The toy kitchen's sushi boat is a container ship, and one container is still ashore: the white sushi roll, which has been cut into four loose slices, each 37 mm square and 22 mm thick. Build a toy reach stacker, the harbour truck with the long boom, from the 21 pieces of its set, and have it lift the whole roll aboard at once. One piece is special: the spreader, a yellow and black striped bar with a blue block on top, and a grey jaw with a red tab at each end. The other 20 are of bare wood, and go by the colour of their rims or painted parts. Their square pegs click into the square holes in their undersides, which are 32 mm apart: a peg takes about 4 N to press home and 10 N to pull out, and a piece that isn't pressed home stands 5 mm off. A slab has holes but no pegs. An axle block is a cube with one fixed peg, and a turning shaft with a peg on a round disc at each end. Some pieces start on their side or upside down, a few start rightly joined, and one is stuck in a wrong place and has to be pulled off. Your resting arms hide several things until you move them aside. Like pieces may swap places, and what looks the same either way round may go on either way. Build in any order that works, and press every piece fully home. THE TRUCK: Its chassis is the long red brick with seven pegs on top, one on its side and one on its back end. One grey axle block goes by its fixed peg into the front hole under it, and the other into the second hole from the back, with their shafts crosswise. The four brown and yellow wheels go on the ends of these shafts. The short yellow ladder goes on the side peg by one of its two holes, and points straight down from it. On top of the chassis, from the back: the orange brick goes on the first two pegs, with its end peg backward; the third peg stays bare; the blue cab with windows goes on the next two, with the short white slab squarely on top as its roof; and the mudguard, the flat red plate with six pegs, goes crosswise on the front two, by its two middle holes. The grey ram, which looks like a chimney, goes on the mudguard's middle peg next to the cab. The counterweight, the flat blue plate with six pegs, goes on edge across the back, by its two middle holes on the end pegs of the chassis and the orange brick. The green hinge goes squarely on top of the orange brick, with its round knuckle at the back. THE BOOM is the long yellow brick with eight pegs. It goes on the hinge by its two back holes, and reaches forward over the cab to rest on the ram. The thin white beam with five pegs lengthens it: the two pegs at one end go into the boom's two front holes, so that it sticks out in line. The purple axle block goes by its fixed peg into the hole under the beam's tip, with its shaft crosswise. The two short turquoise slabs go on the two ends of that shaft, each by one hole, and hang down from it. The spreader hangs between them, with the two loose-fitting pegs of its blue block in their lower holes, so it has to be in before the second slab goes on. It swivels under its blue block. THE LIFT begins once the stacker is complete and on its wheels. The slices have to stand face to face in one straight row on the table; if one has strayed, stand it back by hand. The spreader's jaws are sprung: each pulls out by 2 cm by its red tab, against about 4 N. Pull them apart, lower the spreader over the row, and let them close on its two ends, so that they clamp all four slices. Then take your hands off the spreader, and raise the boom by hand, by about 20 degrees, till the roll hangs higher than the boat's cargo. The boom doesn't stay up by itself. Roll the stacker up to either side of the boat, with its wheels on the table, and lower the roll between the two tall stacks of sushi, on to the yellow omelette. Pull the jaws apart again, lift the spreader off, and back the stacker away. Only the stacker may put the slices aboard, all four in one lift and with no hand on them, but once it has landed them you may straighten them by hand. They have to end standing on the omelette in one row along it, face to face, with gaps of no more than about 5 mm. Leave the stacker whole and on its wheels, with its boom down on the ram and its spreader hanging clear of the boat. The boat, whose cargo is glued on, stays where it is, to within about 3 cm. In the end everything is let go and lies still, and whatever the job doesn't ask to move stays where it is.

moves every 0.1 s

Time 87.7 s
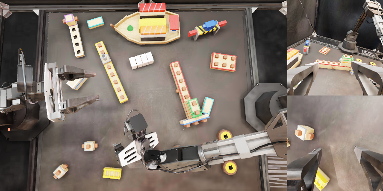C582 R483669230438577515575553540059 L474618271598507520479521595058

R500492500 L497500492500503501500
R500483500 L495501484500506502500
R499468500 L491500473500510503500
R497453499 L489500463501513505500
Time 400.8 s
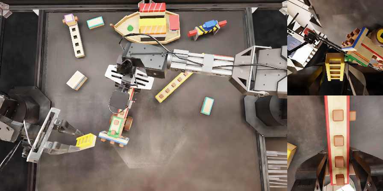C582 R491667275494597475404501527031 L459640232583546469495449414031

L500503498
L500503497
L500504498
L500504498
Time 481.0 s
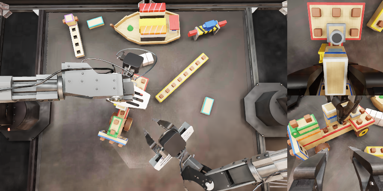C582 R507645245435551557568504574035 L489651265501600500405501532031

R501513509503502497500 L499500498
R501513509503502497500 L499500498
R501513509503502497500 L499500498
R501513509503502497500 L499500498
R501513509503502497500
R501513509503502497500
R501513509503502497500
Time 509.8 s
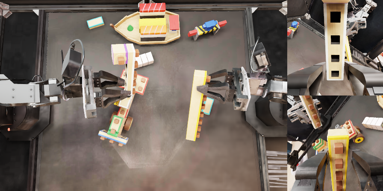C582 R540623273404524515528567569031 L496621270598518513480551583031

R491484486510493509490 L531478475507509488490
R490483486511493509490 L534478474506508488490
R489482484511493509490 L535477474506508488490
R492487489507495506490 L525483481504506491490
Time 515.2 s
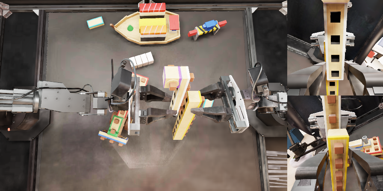C582 R533616259400500498499545589031 L525615258600501500500545589031

R499498499 L501501506
R499498499 L500501505
R499498499 L500501505
R499498499 L500501506
R499498499 L500501506
R499498499 L500501506
R499498499 L500500505
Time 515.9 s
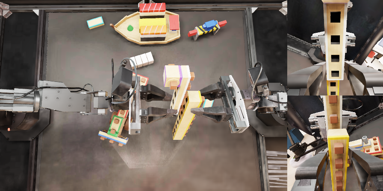C582 R533616259400500498499545589031 L525616258600501500500545589031

R499498499 L500500504
R499498499 L500500504
R499498499 L500500503
R499498499 L500500503
R499498499 L500500504
R499499499 L500500503
L500500503
L500500503
L500500504
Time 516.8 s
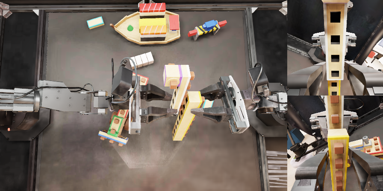C582 R533616259400500498498545589031 L525616259600501500500545589031

L500500503
L500500502
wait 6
L501500501
L502499501
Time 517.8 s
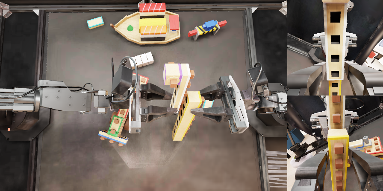C582 R532616259400500498498545589031 L525616259600501500499545589031

L502499501
L503499501
L503500501
L502501501
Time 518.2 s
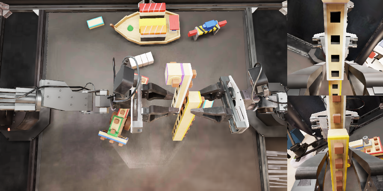C582 R532616259400500498498545589031 L526616259600501501499546589031

L502500500
L502500500
L503500500
L503500500
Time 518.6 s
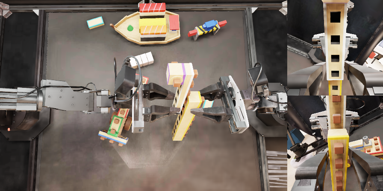C582 R532616259400500498498545589031 L527616259600501501499545589031

hold
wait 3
L502500500
L504500500
L505500500
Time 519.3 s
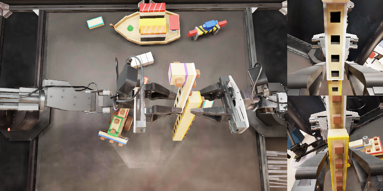C582 R532616259400500498498545589031 L528615260600501500499545589031

L505501500
L506500500
L507500500
L507500500
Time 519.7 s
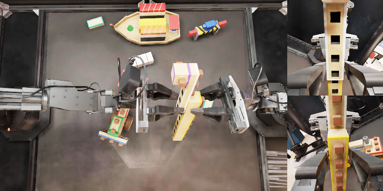C582 R533616259400500498498545589031 L529615259600501500499545589031

L507501500
L506501501
R498499500 L505501500
R498499500 L504500500
R497498500 L504500500
R497498500 L504500500
R497498500 L504500500
R498499500 L504500500
R498499500 L504500500
R497498500 L504500500
R497498500 L501500500
R498499500 L498500500
R497498500 L497500501
R497498500 L497500500500500500520
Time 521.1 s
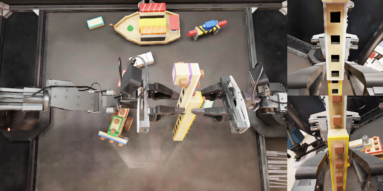C582 R533616259400500498498545589031 L530616259600501500499545589032

R498499500 L498500500500500500520
R498498500 L498500501500500501517
L498499500
L498499500
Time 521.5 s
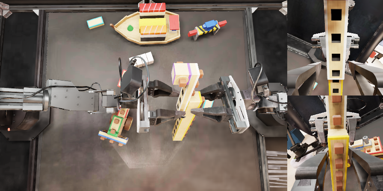C582 R533616259400500498498545589031 L530616259600502500499545589050

L498498500
L498497500
L498497500
L498497500
L498497500
L498497501
L498497500
L498497500
L498497500
L498498500
L498499500
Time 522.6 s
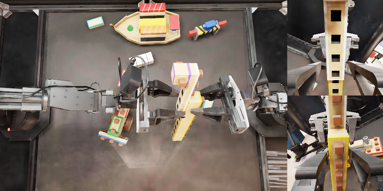C582 R532616259400500498498545589031 L529616259600502500499545589050

hold
hold
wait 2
L492500501
L484499501
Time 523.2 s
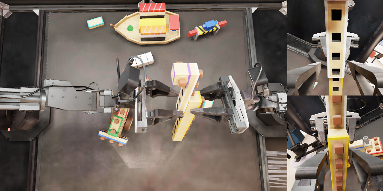C582 R532616259400500498498545589031 L527616260600502500499545589050

L476497500504500501500
L473498500509500504500
L478496501515500506500
L484494500518501508505
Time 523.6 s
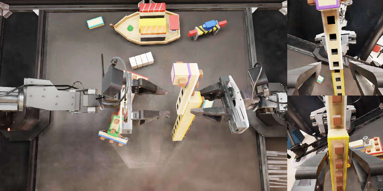C582 R532616259400500498498545589031 L519614260600506501497533594051

L491493499519502509500
L495491499520502509500
L499488498519503507500
L501486495516504506500
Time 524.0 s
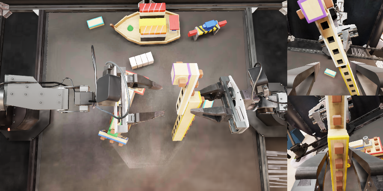C582 R532616259400500498498545589031 L516611261599517502496510599054

L502489493514504506500
L503490492513504505500
R506504504496501496490 L503491491511504505500
R513509507492502493490 L502491491511505505500
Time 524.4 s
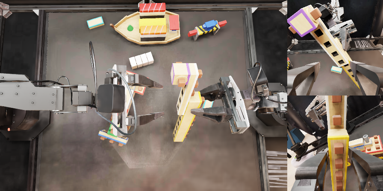C582 R533616259400502498499548588031 L516609260597524502500493600054

R517513511488505489490 L502491491511505506500
R519516515485507487490 L502493490511505508500
R517518515484507486490 L502493489511506506500
R515519516484508485490 L502494489511506503500
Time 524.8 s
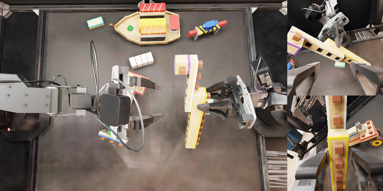C582 R538621262401517502512562578031 L515608259595533501506479598054

R511516514487507487490 L502495488510507503500
R508510511489506489490 L502495488509506505500
R504506511491506491490 L502495487510507506500
R503506511492506491490 L501496486512509507500
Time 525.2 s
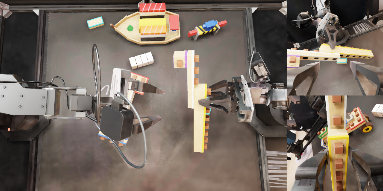C582 R541625265405531505526569568031 L515607257592539499515466593054

R501506511492507490490 L501500485514510509500
R501506511491507489490 L501502485514510511500
R500506510492507491490 L502505485514511512500
R499506510492507492490 L503509486514511512500
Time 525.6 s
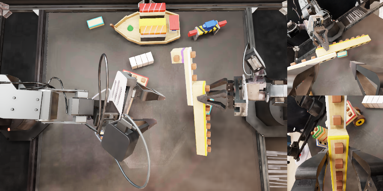C582 R541628267410543506538572558031 L514607254586551497531452582054

R497506510493507491490 L503511488514511513500
R497506511492508489490 L503512489514511513500
R495506512491509487490 L503512489513512513500
R494506512490509485490 L503513490513512513500
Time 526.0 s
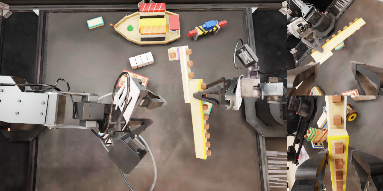C582 R540630269417556508553572546031 L513610253577564497549444567054

R493506512489510484490 L503513491512512513500
R493506512488511484490 L502513490512513513500
R492506511488512484490 L502513491511513514500
R491505510489512484490 L502513491511513514500
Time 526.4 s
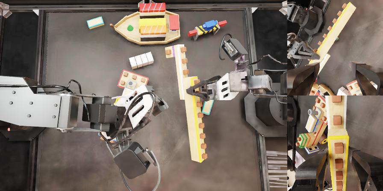C582 R537632272432573508571564528031 L513613253565576498567444549054

R491504510490512484490 L503513491510514514500
R491504510490511484490 L502513491509514514500
R491503510491512484490 L502513492509514514500
R491503510491513483490 L502513493508515514500
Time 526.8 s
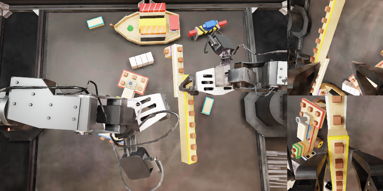C582 R533634273449586506586550510031 L513617253551586499582451529054

R491504510491513483490 L502513492508515515500
R492504511492513483490 L501514491507515515500
R491504512492514483490 L501514492506516515500
R490503511493514483490 L501514492506516515500
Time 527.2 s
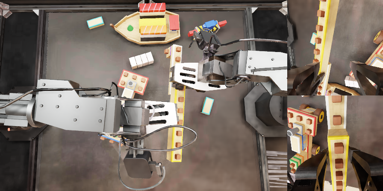C582 R529637275469595504595531492031 L513621253535594499593465508054

R490504511494514484490 L501514493505516514500
R490505511494514483490 L500514493504516515500
R490507511495514483490 L499515493504516515500
R490509512495514483490 L499516493503517515500
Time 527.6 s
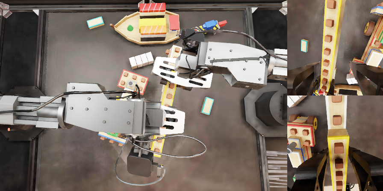C582 R524641277490600500596509475031 L512625252519598500597482487054

R495512509497509488490 L499516493502515514500
R500512507499505494490 L499515493501513513500
R503510505500503498490 L500512494500510511500
R503505505 L500508494500507507500
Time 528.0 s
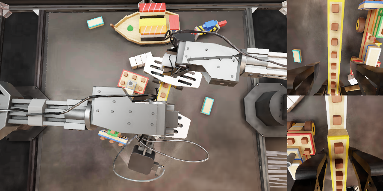C582 R522645278498600499595502470031 L512629252505600501596495473054

R505503505 L500508494499504504500
R506500504 L500509494499503503500
R507499504 L500511495499502503500
R507498504 L499512495499502503500
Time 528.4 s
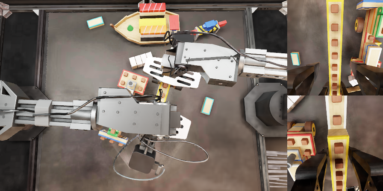C582 R521646278498600499595502470031 L512631252503600501596497471054

R507498504 L499512495499502503500
R507498504 L498513495500502504500
R507498504 L498510496500502504500
R507498504 L498508495499502503500
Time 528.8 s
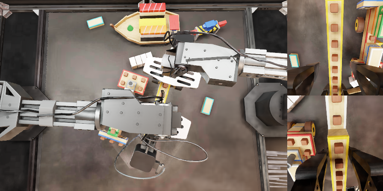C582 R521646278498600499595502470031 L513633252502600501595498469054

R506498504 L498505495
R505497504 L498505495
R504496503 L498505495
R503496502 L498505495
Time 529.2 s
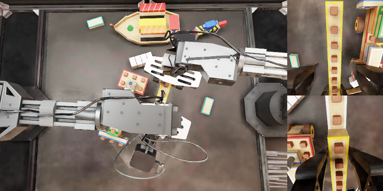C582 R522647279499600499595501469031 L513633252502600501595498469054

R502496501 L498504495
R503496501 L498505495
R502496501 L498504495
R502496501 L498505495
R502496501 L498505495
R502496501 L498505495
R502496501 L498505495
R502496501 L498505495
R501496501 L498505495
R501498501 L498505495
L498504496
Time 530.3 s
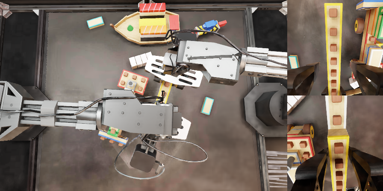C582 R523646279499600499595501469031 L513634251501600500595499469054

L499502498
L499501498
L499501498
L500501498
L500501498
L500501498
L500501498
L500501498
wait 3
L500505498
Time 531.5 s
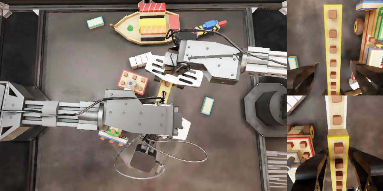C582 R523646280499600499595501469031 L512635251500600500595500469054

L500511499
L500515499
L500516499
L500515499
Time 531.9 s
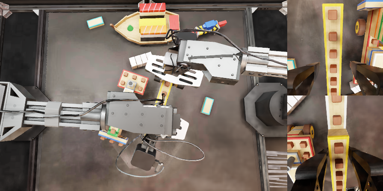C582 R523646280499600499595501469031 L512640251500600500595500468054

L500513499
L499511499500499500500
L500507499
L500506500
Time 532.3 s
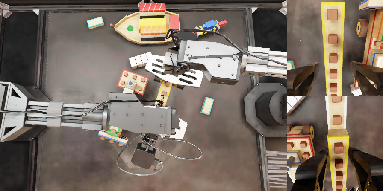C582 R523646280499600499595501469031 L513643251500600500595500468054

L499508499
L499510499
L500509499
L500506499
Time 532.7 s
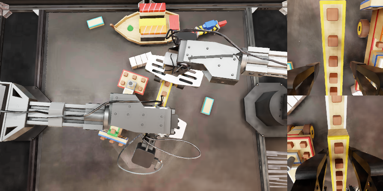C582 R523646280499600499595501469031 L513645251500600500595500468054

L499504499
L499502499
L499502499
hold
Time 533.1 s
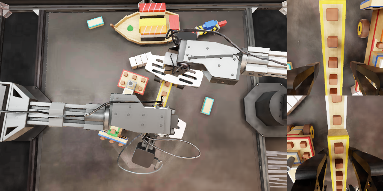C582 R523646280499600499595501469031 L512646251500600500595500468054

L500501500500499501460
L499501500500499501460
L500500500500499500460
L500500500500499500469
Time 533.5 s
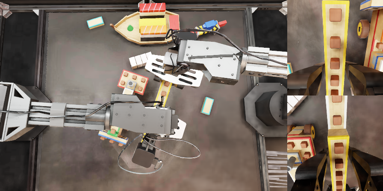C582 R523646280498600499595501468031 L512646251499600500595501468031

L500500500500500500469
L500500500500500500469
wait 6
R500500500500500500520
R500500500500500500520
R500500500500500500516
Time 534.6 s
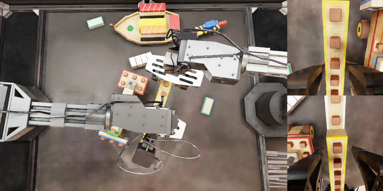C582 R523646280499600499595501469049 L512646250499600499595501468031

hold
hold
hold
hold
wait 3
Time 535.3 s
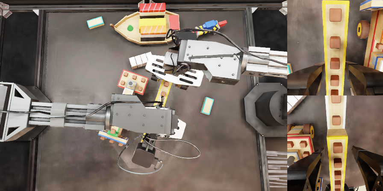C582 R523646280499600499595501469050 L512646250499600499595501469031

hold
hold
R500492500
R500483500
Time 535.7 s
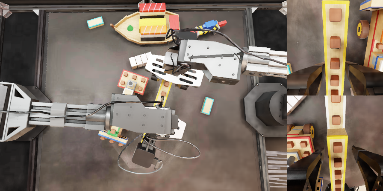C582 R523645280499600499595501469050 L512646250499600500595501469031

R505472496504501501500
R511464492508501504500
R520468483514499505500 L496496502
R528480476517498503500 L492492504
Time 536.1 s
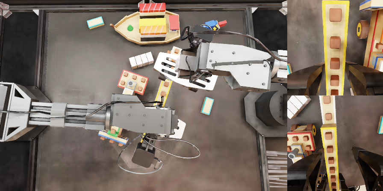C582 R528634277495599510594509466050 L512647251498600500595502469031

R525491478514497501500 L491490504
R520496483512496501500 L485481508
R518499488511497501500 L479476511
R517500489510497502500 L473472514500499497490
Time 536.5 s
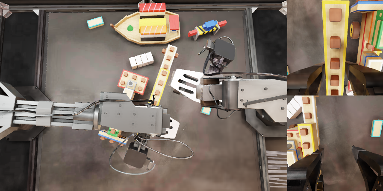C582 R535631272491597524594516470050 L506643251498600500595502468031

R515500488509497502500 L469470517
R512501491508497501500 L473474516
R515501487510495503500 L472476516
R520500483512493505500 L469477516
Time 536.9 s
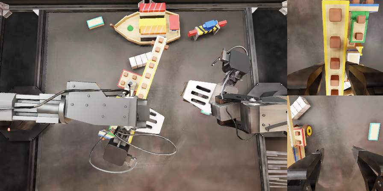C582 R541630268485593534594524475050 L496634255500600500595500469031

R519500482512492504500 L471480515
R517500481512489505500 L475492515
R516500479514486507500 L478503513
R512500477514484507500 L486512509
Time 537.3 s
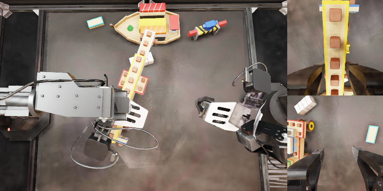C582 R547628261471585543593536490050 L488632258500600500595500469031

R507500478515482507500 L494518507
R500501480515483506500 L498513505
R496500480516483507500 L499507505
R490501480517483506500 L499503505
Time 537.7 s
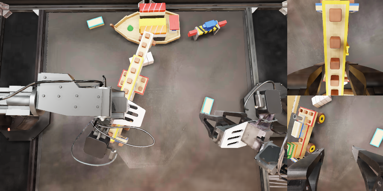C582 R547627253453574549588546515050 L487635258500600500595500469031

R486500480517483506500 L499502505
R482501481519484505500 L498501505
R479502481520485504500 L499501505
R477503483521486502500 L499500504
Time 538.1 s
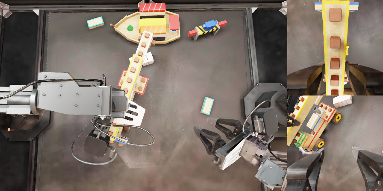C582 R541625247438559552579548539050 L487636259500600500595500469031

R475502484521486501500 L499500502
R473502483522486499500 L499500502
R471501482522486497500 L500500502
R468499479522487495500 L499500502
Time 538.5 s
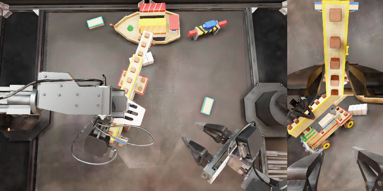C582 R532625242430547554571536560050 L487636259500600500595500469031

R466498478522488494500 L499500502
R464498477519491493500 L499500502
R463499477517493492500 L499500502
R467500481514496492500 L500500502
